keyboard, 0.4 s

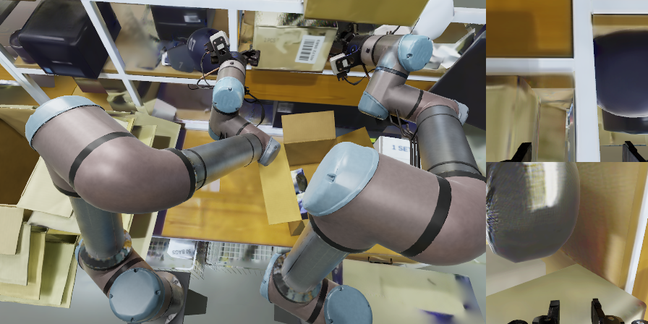R 292 569 738, -32 55 77, -3 81 -59, 33. L -14 582 754, 6 26 96, -100 -1 6, 87. Camera 1090, 1 87 49, 100 -1 0

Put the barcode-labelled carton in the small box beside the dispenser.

R> w1 x1 L> s1
